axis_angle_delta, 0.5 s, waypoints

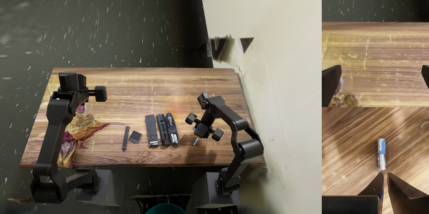R 247 -211 53, -21 14 -97, 56 83 -1, 4. L 350 309 289, 76 1 -64, 2 -100 1, 86. Camera -127 -8 972, 50 0 -86, 2 -100 1

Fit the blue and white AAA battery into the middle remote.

right position: -0.9 0.5 -3.2; rotation: 0.01 -0.03 1.00 1.4; gripper: 2.3
left position: 0.0 0.0 0.0; rotation: 0.45 -0.86 -0.24 0.1
